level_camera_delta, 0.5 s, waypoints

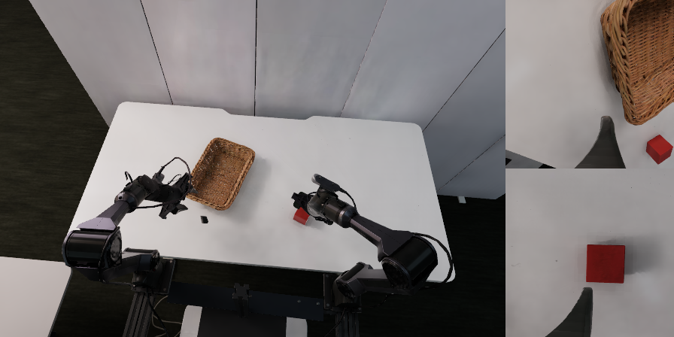R 217 965 402, 9 95 30, 87 7 -49, 82. L -206 967 440, 43 87 25, 54 -47 70, 59. Camera 1116, 1 87 50, 100 -1 0

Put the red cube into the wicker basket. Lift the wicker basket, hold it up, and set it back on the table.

R472545505494504492499 L506537515480478493499
